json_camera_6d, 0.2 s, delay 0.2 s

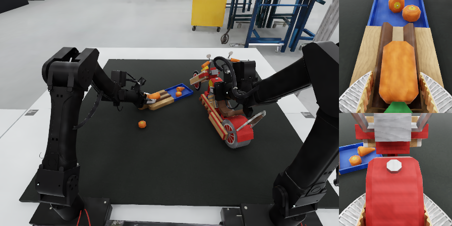R 199 -102 746, -20 -23 95, 97 -17 16, 43. L -94 -73 891, 73 2 68, 57 52 -63, 46. Camera 566, -1 -75 -66
{"right": {"position": [0.199, -0.102, 0.746], "rotation": [-0.129, -0.958, -0.255, 0.972, -0.173, 0.161], "gripper": 0.043}, "left": {"position": [-0.094, -0.073, 0.891], "rotation": [0.361, -0.855, -0.371, 0.575, 0.518, -0.634], "gripper": 0.046}}

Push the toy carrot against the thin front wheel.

{"right": {"position": [0.200, -0.072, 0.760], "rotation": [-0.151, -0.975, -0.165, 0.972, -0.177, 0.156], "gripper": 0.000}, "left": {"position": [-0.087, -0.080, 0.892], "rotation": [0.355, -0.846, -0.399, 0.568, 0.534, -0.627], "gripper": 0.046}}
